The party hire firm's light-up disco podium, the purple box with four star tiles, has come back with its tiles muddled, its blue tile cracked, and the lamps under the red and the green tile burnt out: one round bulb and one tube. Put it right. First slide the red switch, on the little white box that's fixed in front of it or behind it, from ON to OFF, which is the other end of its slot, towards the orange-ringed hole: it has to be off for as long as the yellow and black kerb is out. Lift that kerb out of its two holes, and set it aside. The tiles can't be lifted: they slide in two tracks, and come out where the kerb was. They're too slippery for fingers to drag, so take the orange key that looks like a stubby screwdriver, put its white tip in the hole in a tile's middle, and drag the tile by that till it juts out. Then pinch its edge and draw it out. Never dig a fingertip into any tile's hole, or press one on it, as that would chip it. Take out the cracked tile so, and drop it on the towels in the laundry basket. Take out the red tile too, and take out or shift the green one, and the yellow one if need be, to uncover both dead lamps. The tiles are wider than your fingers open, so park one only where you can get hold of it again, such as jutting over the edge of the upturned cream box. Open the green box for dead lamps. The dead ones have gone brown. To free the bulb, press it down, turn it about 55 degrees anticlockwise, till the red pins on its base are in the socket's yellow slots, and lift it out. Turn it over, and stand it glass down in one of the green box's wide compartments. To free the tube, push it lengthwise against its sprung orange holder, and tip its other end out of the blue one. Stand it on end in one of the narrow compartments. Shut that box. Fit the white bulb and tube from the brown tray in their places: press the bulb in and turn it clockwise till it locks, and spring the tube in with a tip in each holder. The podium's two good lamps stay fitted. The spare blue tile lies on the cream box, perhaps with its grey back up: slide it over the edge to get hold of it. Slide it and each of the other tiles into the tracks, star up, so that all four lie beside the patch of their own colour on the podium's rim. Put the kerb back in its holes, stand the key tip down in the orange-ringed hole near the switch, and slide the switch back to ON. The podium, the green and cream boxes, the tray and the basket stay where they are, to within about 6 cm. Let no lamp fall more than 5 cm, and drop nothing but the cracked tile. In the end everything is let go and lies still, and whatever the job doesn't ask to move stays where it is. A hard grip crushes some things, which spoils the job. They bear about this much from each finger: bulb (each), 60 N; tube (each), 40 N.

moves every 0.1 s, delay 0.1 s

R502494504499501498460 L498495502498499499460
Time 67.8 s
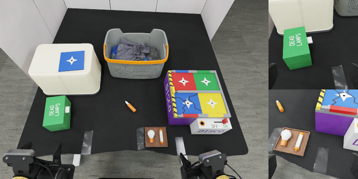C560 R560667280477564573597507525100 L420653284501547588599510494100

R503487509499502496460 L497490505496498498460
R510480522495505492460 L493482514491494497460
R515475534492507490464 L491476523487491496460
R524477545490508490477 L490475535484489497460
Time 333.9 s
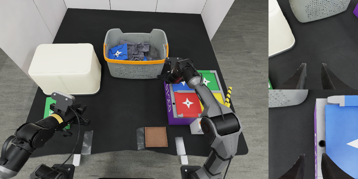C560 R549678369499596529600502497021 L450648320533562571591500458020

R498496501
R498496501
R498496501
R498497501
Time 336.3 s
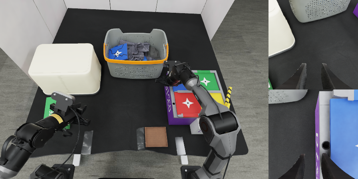C560 R549684369500596529600501498021 L450648320533562571591500458020

R502502501
R502502501
R501502501
hold
hold
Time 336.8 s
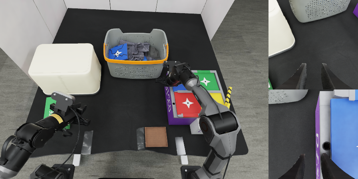C560 R549684369500596529600501498021 L450648320533562571591500458020

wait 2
R503500500
R506499500
R508499501
R509498501
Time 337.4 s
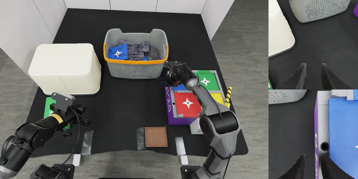C560 R550685369500596529600501497021 L450648320533562571591500458020

R509498500
R508498499
R507498499
R506499499
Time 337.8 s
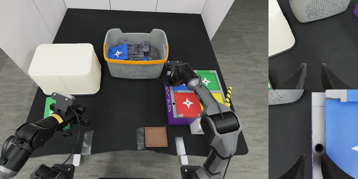C560 R551685369500595530600501498021 L450648320533562571591500458020

R505498498
R505498499
R505498499
R505498499
R502499498
R499499498
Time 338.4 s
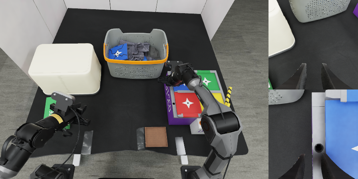C560 R551685369499595530600502498021 L450648320533562571591500458020

R496499498
R497499498
R497499498
R497499498
R497499498
R497499498
R497499498
R497499499
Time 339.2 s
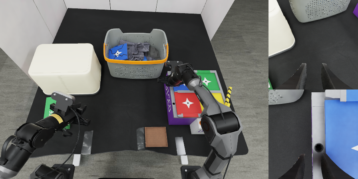C560 R551685369499595530600501498021 L450648320533562571591500458020

R498499499
hold
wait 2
R498494500
R497489500
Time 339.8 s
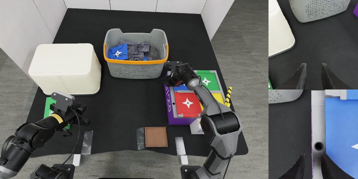C560 R551685369500596529600501497021 L450648320533562571591500458020

R496480501
R495474502
R508470504503502501514
R521470506505504502514
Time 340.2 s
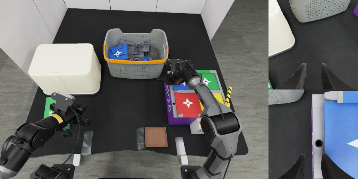C560 R551679369500596528600500497025 L450648320533562571591500458020

R543470504506507502507
R562469502507510502500
R572472494506511501500
R574476487505511500500
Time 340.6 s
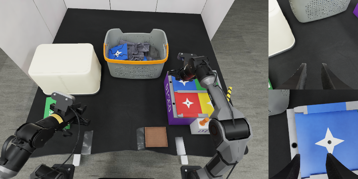C560 R566669369503594535599502488035 L450648320533562571591500458020

R571483478503511500500
R569487472502511500500
R566493464501511500500
R563497458500512500500
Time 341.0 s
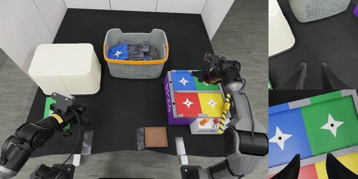C560 R591662360509593536596501473035 L450648320533562571591500458020

R556503451498512501500
R552507447497512501500
R541513448496511502500
R531517449495509503500
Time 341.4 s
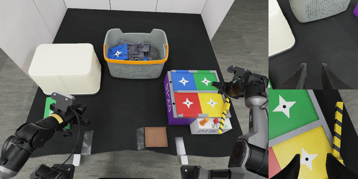C560 R610663342514594531591500458035 L450648320533562571591500458020

R517516466497506503500
R508512480498503503500
R502506494
R500502500
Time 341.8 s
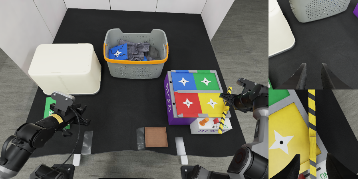C560 R616668329514596524588500452035 L450648320533562571591500458020

hold
hold
hold
hold
hold
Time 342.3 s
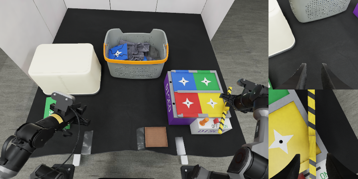C560 R616668329513596524588501452035 L450648320533562571591500458020

hold
R501500502
hold
hold
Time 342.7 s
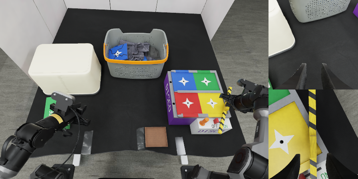C560 R616668329512596525588501452035 L450648320533562571591500458020

hold
hold
R500505502
R501510503
R502515505
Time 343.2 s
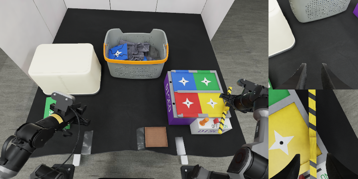C560 R616668330513596526588501452035 L450648320533562571591500458020

R502517506
R502518506
R502517506
R501515505
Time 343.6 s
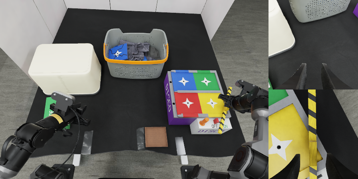C560 R617672331513595527588501452035 L450648320533562571591500458020

R501512504
R500512503
R500512503
R501513504
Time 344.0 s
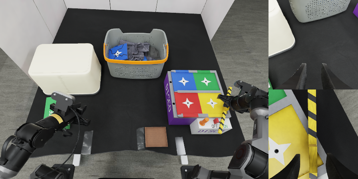C560 R617675332514595527588501452035 L450648320533562571591500458020

R500511503
R500509502
R499507501
R499506501
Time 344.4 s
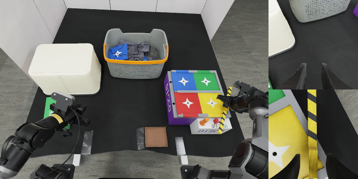C560 R618676333514595527588501452035 L450648320533562571591500458020

R499506501
R499506501
R499504501499500500491
R499502501499500500491
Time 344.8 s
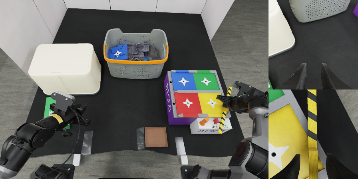C560 R618677333513596526588501452033 L450648320533562571591500458020

R500501500499500499482
R500501500500500499483
R500500500500500499486
R501500499500500499490
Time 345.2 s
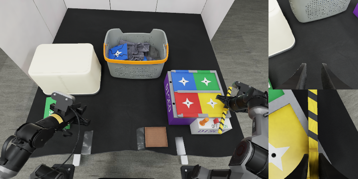C560 R618678333513596526588501452012 L450648320533562571591500458020

R501499499500500500491
R500499499500500500495
R500499499500500500495
R500500500500500500495
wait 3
R500497499
R500494499
R500488500
R499482500
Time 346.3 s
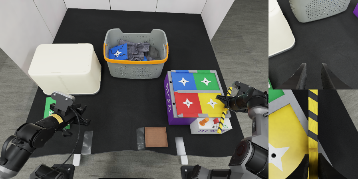C560 R618678333513596525587501452011 L450648320533562571591501458020

R500481500
R500483500
R501479507503499498490
R501474515506498497490
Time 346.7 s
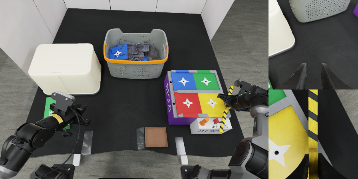C560 R618674333513596525588501452011 L450648320533562571591501458020

R493465529509496495490
R485460539511494495490
R473462544511492496490
R465469544510491498490
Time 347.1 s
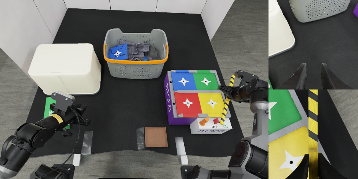C560 R615664343517592535590500457011 L450648320533562571591500458020

R456478540507490500490
R451484537506490500490
R446491531503490501490
R443496527502490502490
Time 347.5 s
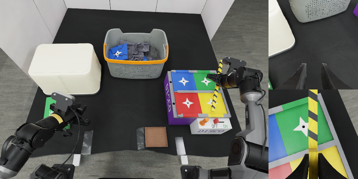C560 R601657357513589544595502468011 L450648320533562571591501458020

R440503520500490502490
R439509514498490502490
R439515506495490501490
R440519501494490501490
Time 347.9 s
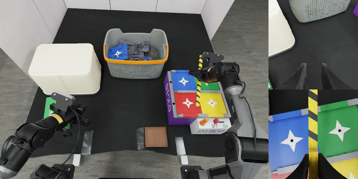C560 R581659364506589545598504481011 L450648320533562571591501458020

R443524494493490500490
R446528489491490500490
R455532484490492499490
R464533481489494498490
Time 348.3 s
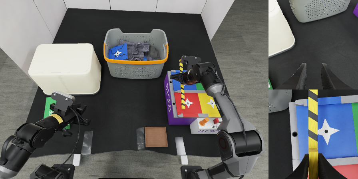C560 R561667362500593538600503493011 L450648320533562571591501458020

R479524485492496498490
R490515490495498499490
R497507495
R499503498
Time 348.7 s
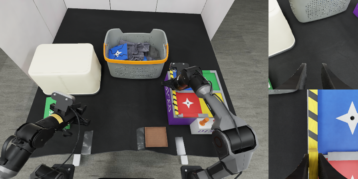C560 R553675358499595530600501498011 L450648320533562571591501458020

hold
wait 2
R500503501499500501490
R500505501499499502490
R500505501
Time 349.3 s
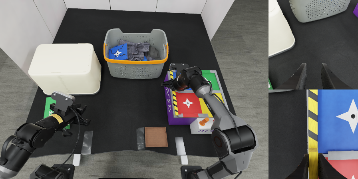C560 R554675357499596529600501498011 L450648320533562571591501458020

R500505501
R500508502
R500511502
R500513502
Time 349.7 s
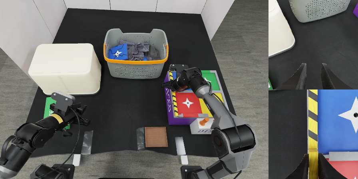C560 R553677357498596529600502498011 L450648320533562571591501458020

R500513502
R500509501
R500504501
R500503501
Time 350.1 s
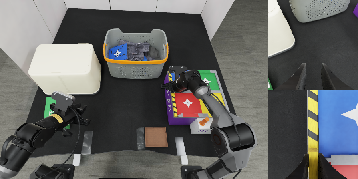C560 R553680358498596529600502499011 L450648320533562571591501458020

R500503501
R500502501
R500502501
R500502501
R501502500
R500502500
R500502500
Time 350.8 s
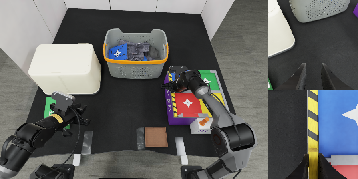C560 R553680358498596529600503499011 L450648320533562571591501458020

R500502500
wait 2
R500502500500500500526
R500502500500500500526
R500501500500500499518
R500497500
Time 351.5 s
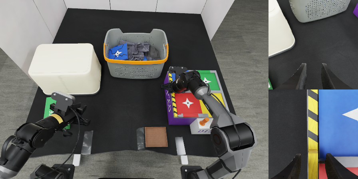C560 R553682358497596529600503499034 L450648320533562571591501458020

R500498499
R501498499
R501498499
R501498499
R501498500
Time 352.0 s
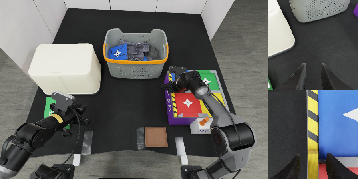C560 R554682358498596529600503499035 L450648320533562571591501458020

R500492498
R498486497500499501500
R503473497502500501495
R507460496504500502495
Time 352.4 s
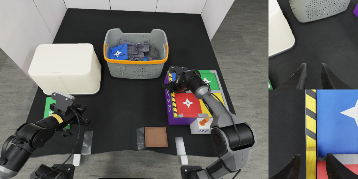C560 R554680357499596528600502498034 L450648320533562571591501458020

R529456494506500502500
R549458491507499502500
R564467483507499501500
R569476475507498500500
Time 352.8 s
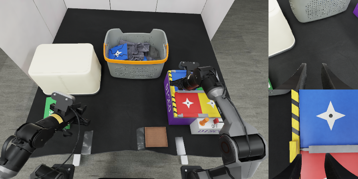C560 R565668355498594533600503498031 L450648320533562571591501458020

R566486465506498499500
R562490460505498498500
R555497453505498498500
R550502447505498497500
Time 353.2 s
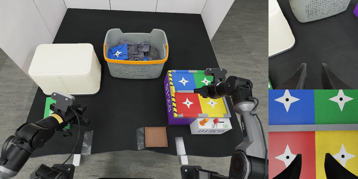C560 R588663342499593537600502497031 L450648320533562571591501458020

R539512441504499498500
R531518440504499498500
R518522450502499499500
R509522461501499500500
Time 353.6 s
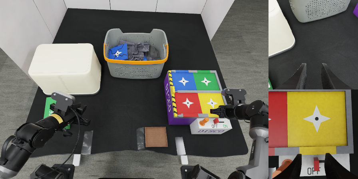C560 R601668320500593537600501497031 L450648320533562571591501458020

R503513479
R501505492
R501499500503500499500
R501498503504500499500
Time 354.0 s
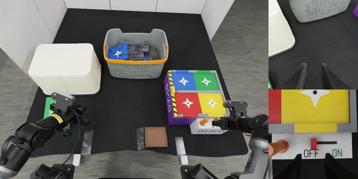C560 R602673312499593536600502498031 L450648320533562571591501458020

R500498503503501499500
R500498503503501499500
R500498503503501500500
R500498502
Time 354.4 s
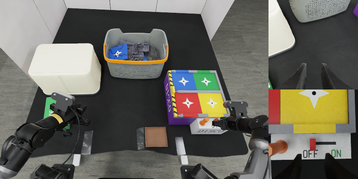C560 R602673312499593537600501498031 L450648320533562571591501458020

hold
hold
hold
hold
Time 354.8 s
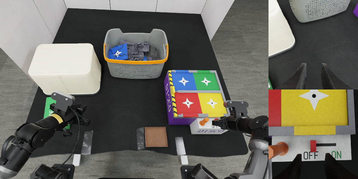C560 R602673313499592539600502497031 L450648320533562571591501458020

R500505502
R499509505
R499519510
R499528514
R499528513
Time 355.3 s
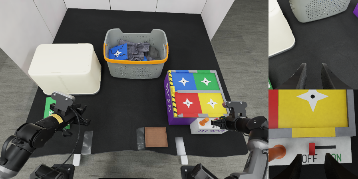C560 R602676314501592540600501497031 L450648320533562571591501458020

R499523510
R499513507
R498508504
R503505502
